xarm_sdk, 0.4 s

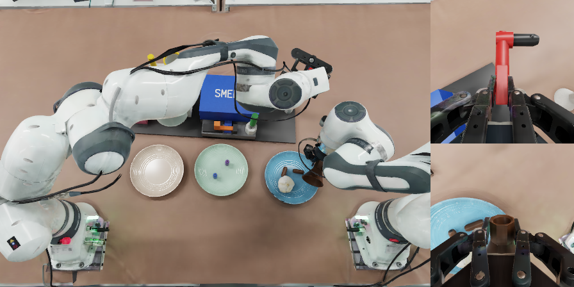R 183 -332 77, -12 -10 -99, -50 -86 15, 34. L 428 -255 224, 55 -37 -75, -56 -83 0, 14. Camera -81 26 1034, 34 1 -94, 0 -100 -1
right.set_servo_cartesian([182.7, -331.8, 76.7, 171.4, 3.2, -30.5])
right.set_gripper_position(342)
left.set_servo_cartesian([428.4, -254.7, 223.6, -179.9, -41.7, -34.2])
left.set_gripper_position(144)

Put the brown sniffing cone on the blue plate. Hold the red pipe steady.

right.set_servo_cartesian([174.7, -305.7, 51.0, 171.1, 5.8, -31.1])
right.set_gripper_position(0)
left.set_gripper_position(2)
